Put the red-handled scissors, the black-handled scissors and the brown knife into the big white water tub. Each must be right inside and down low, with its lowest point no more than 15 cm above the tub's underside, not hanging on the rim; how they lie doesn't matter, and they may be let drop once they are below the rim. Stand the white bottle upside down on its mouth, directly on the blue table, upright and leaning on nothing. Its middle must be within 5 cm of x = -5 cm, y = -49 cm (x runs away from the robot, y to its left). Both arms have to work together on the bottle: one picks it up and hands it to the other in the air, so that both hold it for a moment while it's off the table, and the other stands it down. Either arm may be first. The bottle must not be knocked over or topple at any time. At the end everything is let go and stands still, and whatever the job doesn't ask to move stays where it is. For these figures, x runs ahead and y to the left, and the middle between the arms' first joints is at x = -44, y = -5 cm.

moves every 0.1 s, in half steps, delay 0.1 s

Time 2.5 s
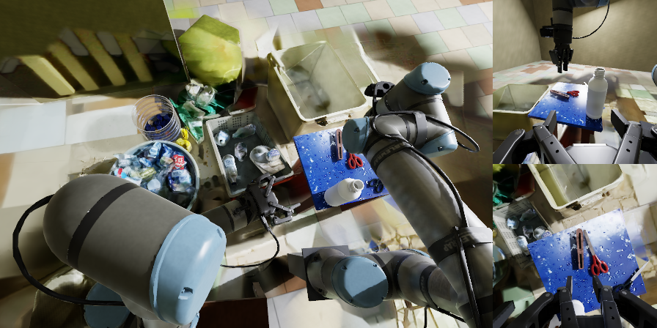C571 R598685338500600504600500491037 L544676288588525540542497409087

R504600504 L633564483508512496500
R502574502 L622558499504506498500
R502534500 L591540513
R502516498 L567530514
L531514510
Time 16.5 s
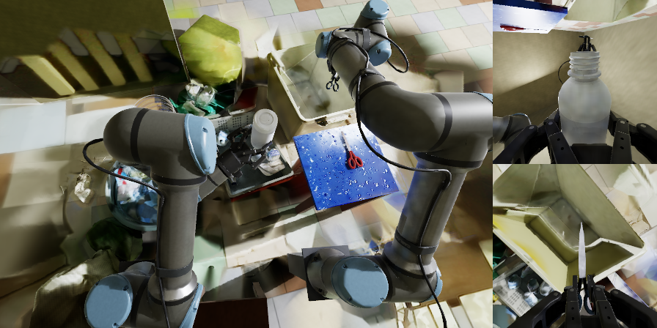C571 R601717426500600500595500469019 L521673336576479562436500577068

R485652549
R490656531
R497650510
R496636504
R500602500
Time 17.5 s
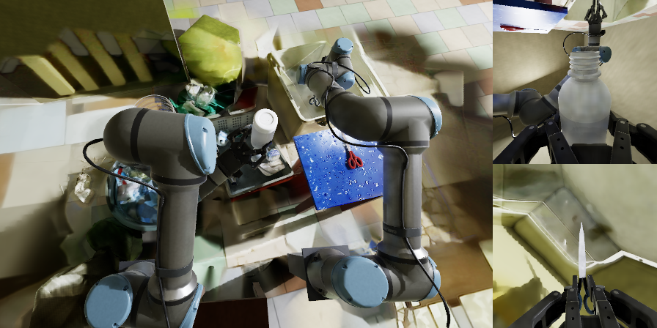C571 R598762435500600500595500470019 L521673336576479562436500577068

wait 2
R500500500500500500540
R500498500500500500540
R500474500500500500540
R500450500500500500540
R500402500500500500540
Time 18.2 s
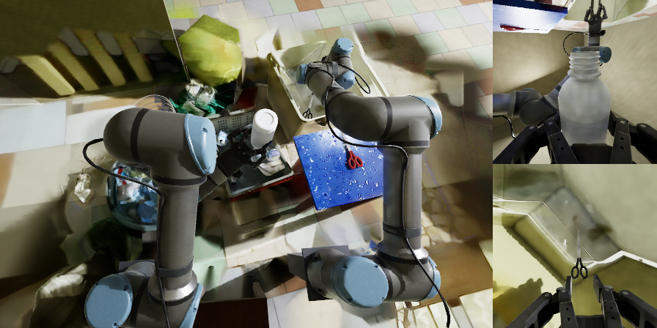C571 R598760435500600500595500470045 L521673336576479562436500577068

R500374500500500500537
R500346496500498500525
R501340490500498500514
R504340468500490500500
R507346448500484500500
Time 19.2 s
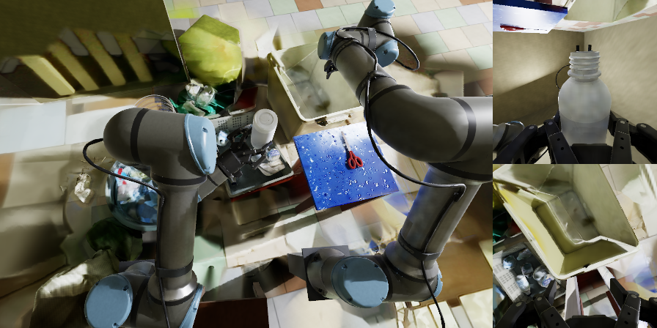C571 R601706411500600500600500490087 L521673336576479562436500577068

R521492339500468500500
R521500337500468500500
R521500339500470500500
R523500338502472500500
R523502338502474500500
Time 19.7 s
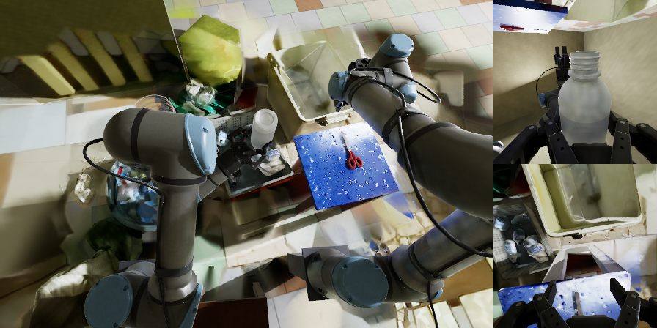C571 R606705374500600499599500515087 L521673336576479562436500577068

R521506341502478500500
R519514343500482500500
R516542385500492500500
R512566423
R504566468
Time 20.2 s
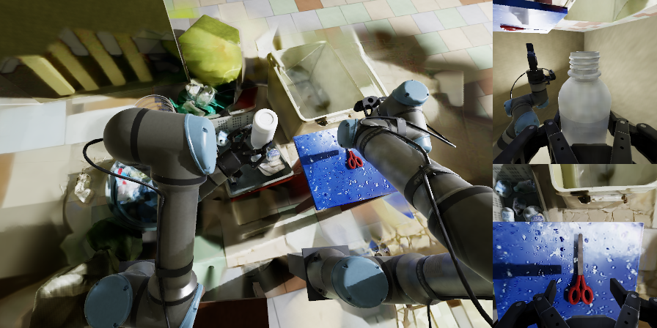C571 R610710342500600500596500528087 L521673336576479562436500577068

R503550484
R500522498
R500512498
hold
hold
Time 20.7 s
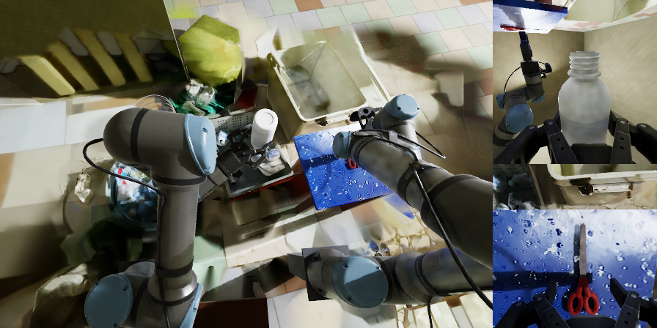C571 R610718339500600500596500528087 L521673336576479562436500577068

hold
R500502500500500500460
R500504500500500500460
R500502502500500500460
R500502500500500500460
R500500500500500500460
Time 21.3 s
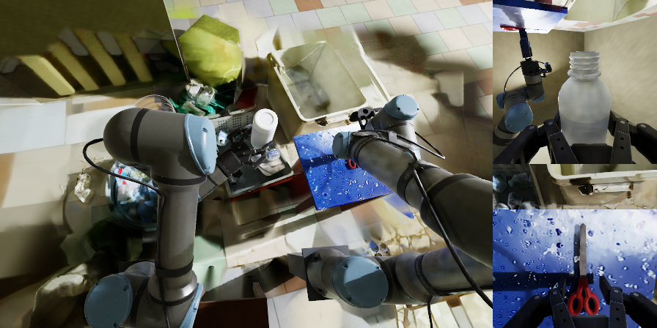C571 R610718339500600500596500528052 L521673336576479562436500577068

R500500500500500500460
R500500500500500500466
R500500500500500500479
R500500500500500500480
R500476500500500500480
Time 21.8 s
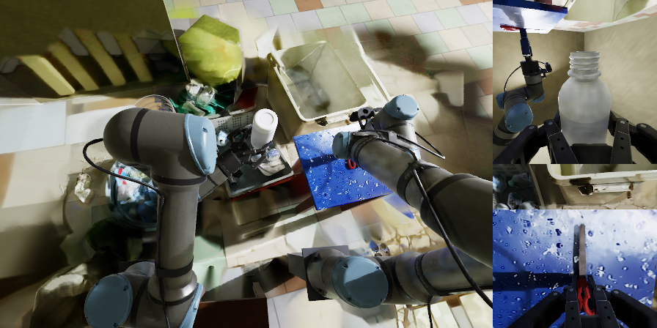C571 R610718339500600500596500528020 L521673336576479562436500577068

R500454500
R497416524
R495398548
R487422601
R483460633
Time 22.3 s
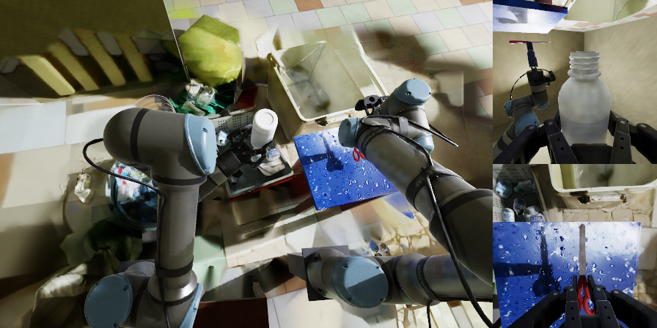C571 R610704344500600500596500528020 L521673336576479562436500577068

R481500657
R481506657
R481514657
R481514657
R481516657
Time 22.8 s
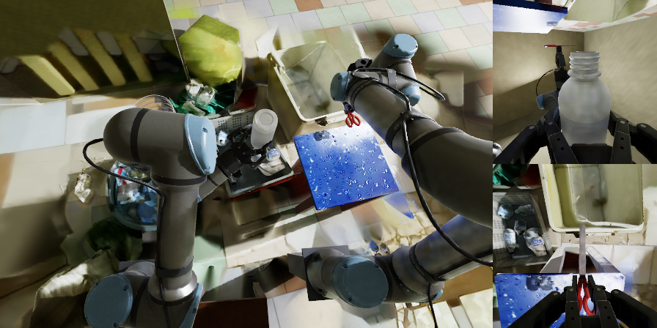C571 R605703379500600500596500528020 L521673336576479562436500577068

R479516657
R478526653
R480536653
R482564641
R483584631
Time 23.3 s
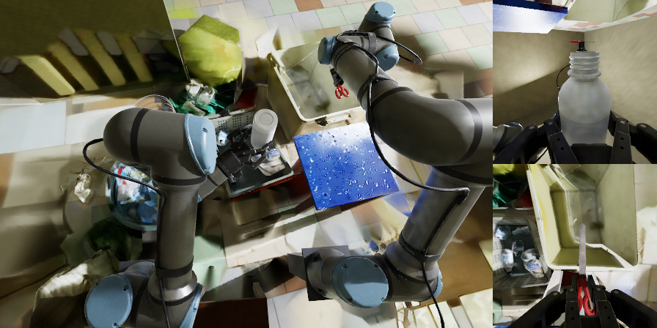C571 R601708415500600500596499528020 L521673336576479562436500577068

R485616601
R488632583
R493650548
R496654532
R499648510
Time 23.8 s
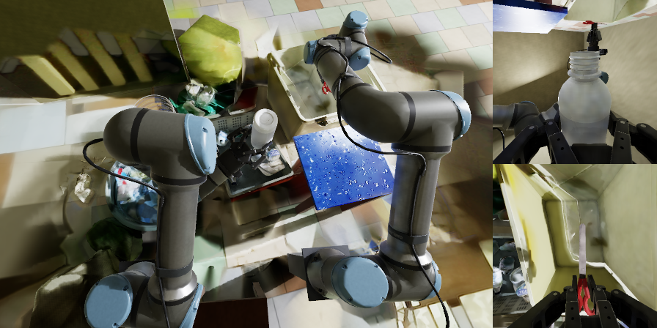C571 R598736434500600500596500528020 L521673336576479562436500577068

R498636506
R500600502
R500572502
R500534500
R500516500
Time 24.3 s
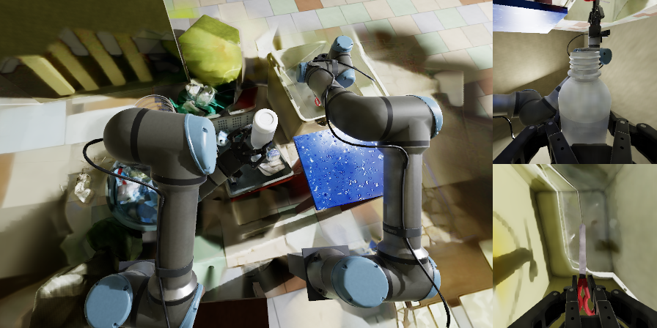C571 R598761435500600500596500528020 L521673336576479562436500577068

hold
hold
hold
R500498500500500500530
R500498500500500500530
R500474500500500500533
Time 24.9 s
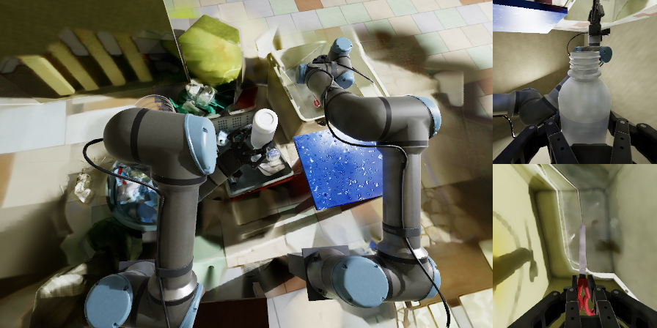C571 R598762435500600500596500528024 L521673336576479562436500577067

R500452500500500500526
R500408500500500500523
R500382500500500500511
R500352496500498500517
R499344490500500500510
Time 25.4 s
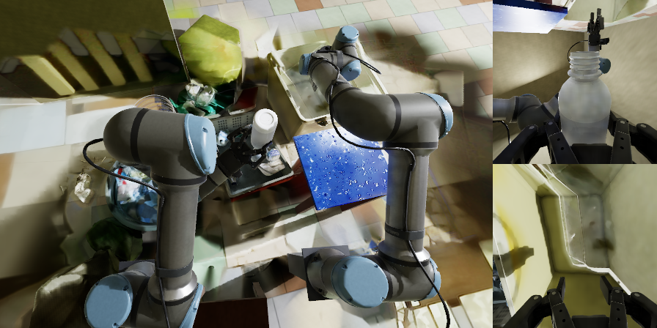C571 R598746435500600500596500528061 L521673336576479562436500577067

R499340478500498500519
R496342470500498500511
R496346454500492500517
R493348444500490500508
R494356428500488500507
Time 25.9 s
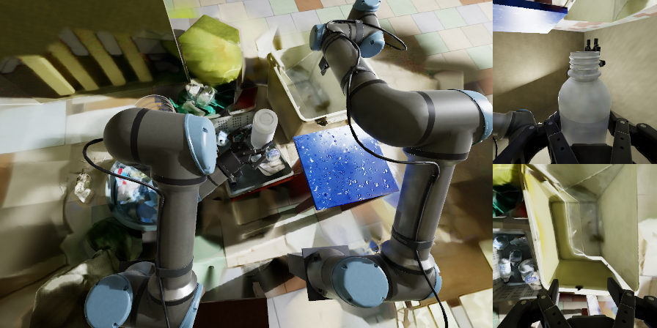C571 R598711429500600500595500531083 L521673336576479562436500577067

R492360422500488500500
R493370406500486500500
R490376398500484500500
R492386386500482500500 L522500495
R490392382500482500500 L542500490
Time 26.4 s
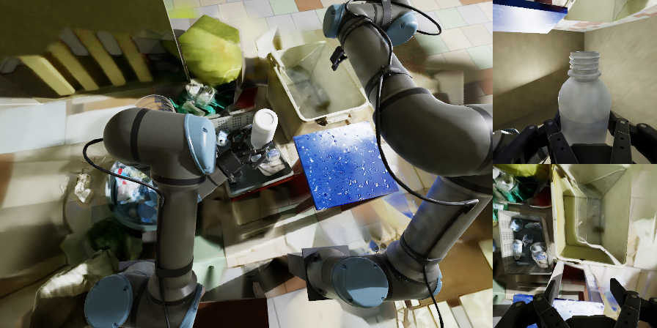C571 R596681409500600499591500541087 L521673336575479562436500577067

R491402376502484500500 L583502481
R489406370502484500500 L605504478
R491410368500484500500 L635504471
R489408368500482500500 L642504468
R489410368500484500500 L650504466
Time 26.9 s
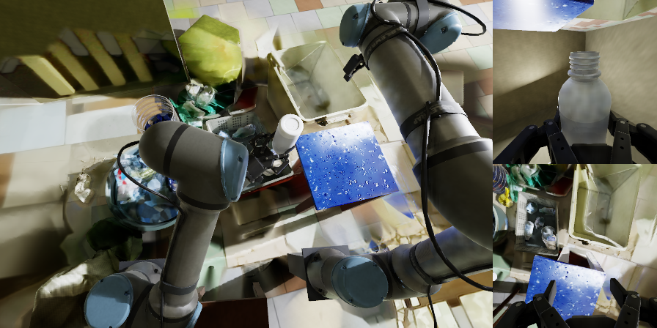C571 R594659380500600500585500553087 L542673332575479562436500577067

R489410366500486500500 L650506466
R489420362500488500500 L650506466
R490430358500488500500 L650506466
R488454350500490500500 L637506471
R488470346500492500500 L623506473
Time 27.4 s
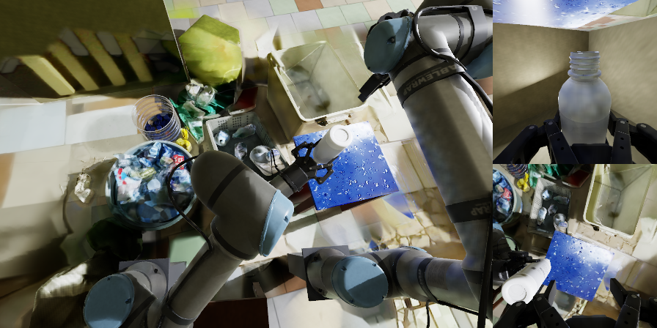C571 R591641349500600500579500561087 L576674325575479562436500577067

R488498356 L587506479
R491510368 L565504484
R493520402 L532504492
R494518428 L516504495
R496512466 L502504498
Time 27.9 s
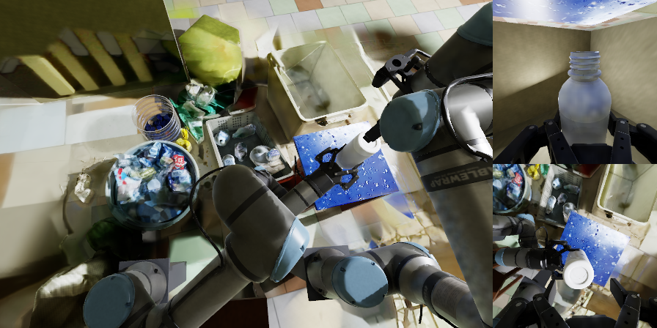C571 R589641321500600500577500563087 L592674321575479562436500577067

R499504486
hold
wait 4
R502526500
R504552502
R504580502
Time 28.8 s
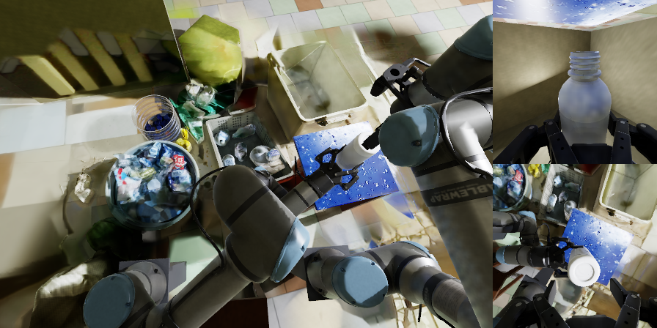C571 R589644318500600500577500563087 L593675321576479562436500577067

R506584504
R504570502
R504548502
R500524500
R500514500
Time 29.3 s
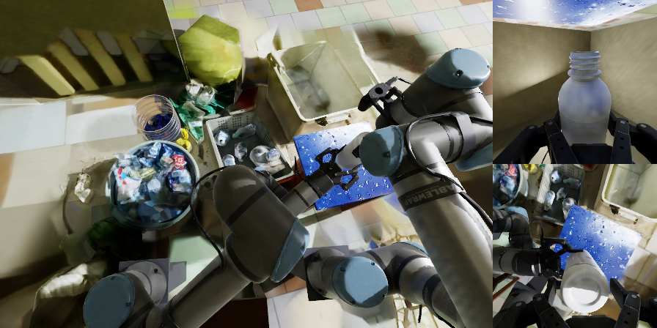C571 R590659318500600500577500563087 L593675321576479562436500577067

R500506500500500500460
R500506500500500500460
R500504500500500500460
R500502500500500500460
R500502500500500500460
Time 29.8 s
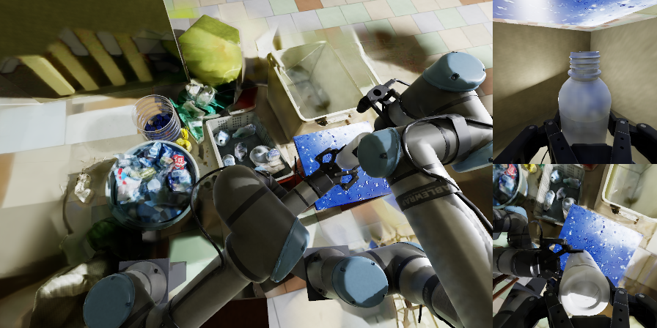C571 R590660318500600500577500563068 L593675321576480562436500577068

R500502500500500500460
R500502500500500500460 L498498500500500500520
L498498498500500500520
L483498487500500500520
L469498474500498500516
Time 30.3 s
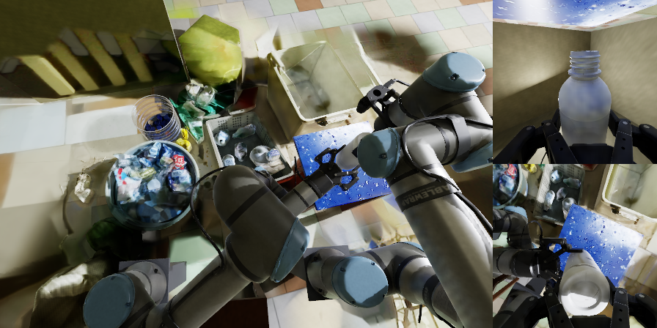C571 R590660318500600500577500563068 L592675321576479562436500577078

R519504515 L439500451
R536510530 L420500436
R557528547 L412500429
R561544553 L414498433
R550566543 L433498450
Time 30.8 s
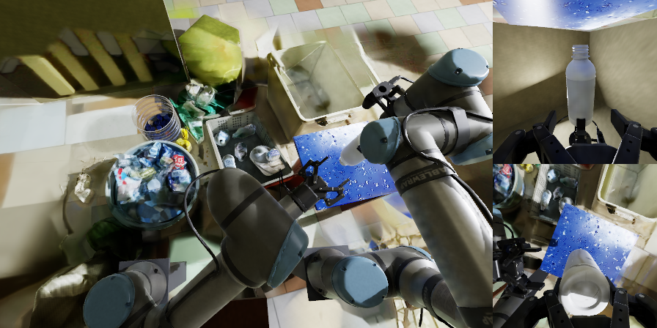C571 R596664324500600500577500563068 L577675308575479563436500577087

R532576528 L450500463
R513566511 L477500483
R506544504 L490500493
R502526500
R502522500
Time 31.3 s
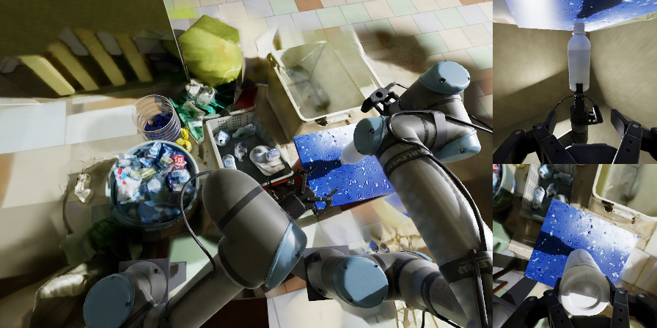C571 R602677329500600500577500563068 L569675302575479563436500577087

R500512500
R500504500
hold
hold
R500500500500500500520
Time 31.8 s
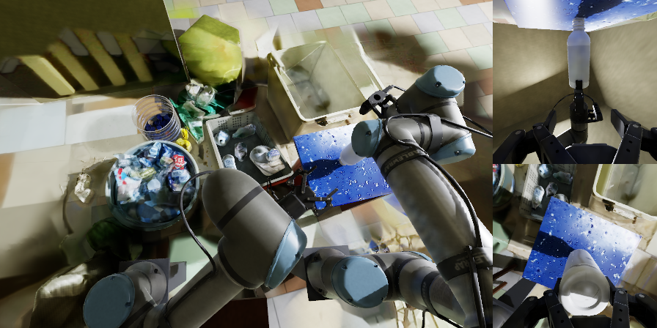C571 R602679329500600500577500563068 L569675302575479563436500577087

R500498500500500500520
R500498500500500500520
R500498500500500500516
R500480502
R500464502
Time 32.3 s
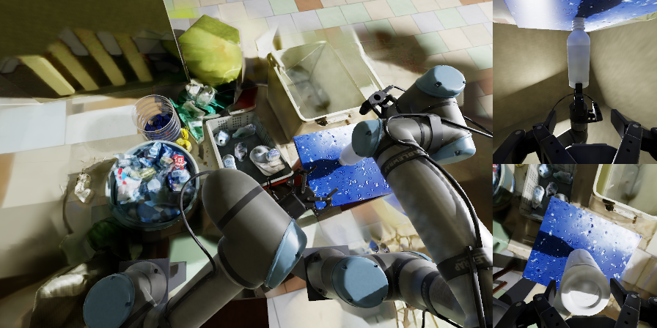C571 R602679329500600500577500563087 L569675302575480563436500577087

R500432502
R500416500
R500404500
R500410500
R500430500
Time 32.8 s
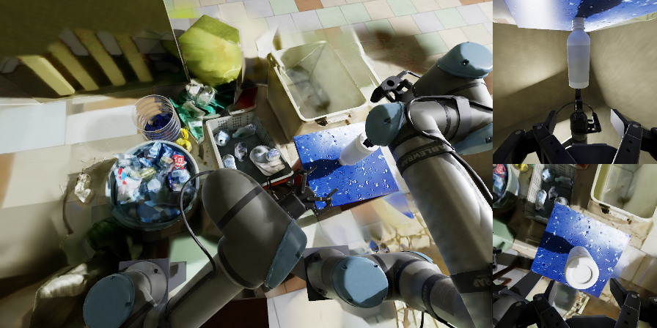C571 R602663329500600500577500563087 L569675302575480563436500577087

R500448500
R500476500
R500488500
hold
hold
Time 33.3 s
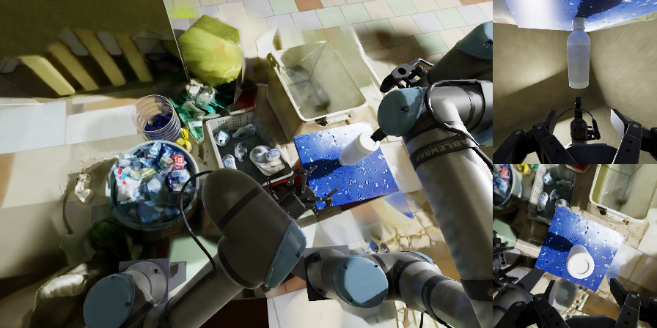C571 R602654329500600500577500563087 L569675302575480563436500577087

hold
hold
hold
hold
hold
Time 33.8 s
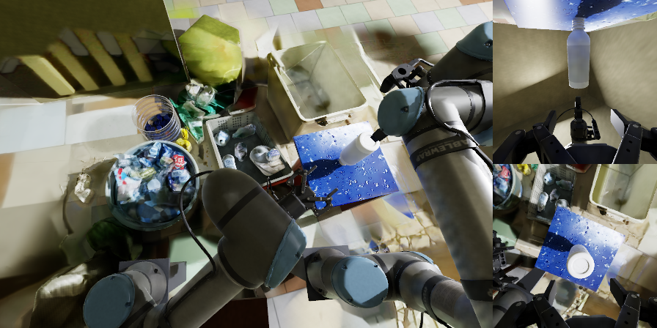C571 R602654329500600500577500563087 L569675302575480563436500577087

hold
hold
hold
hold
hold
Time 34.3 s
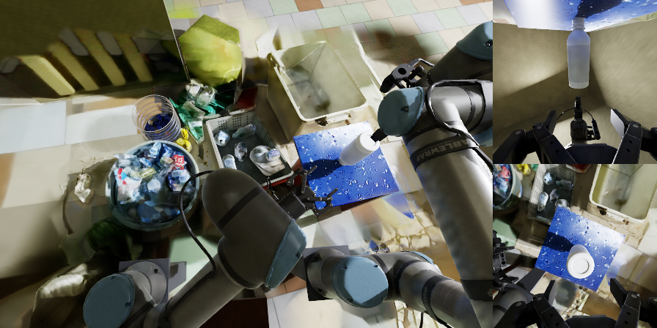C571 R602654329500600500577500563087 L569675302575480563436500577087

done
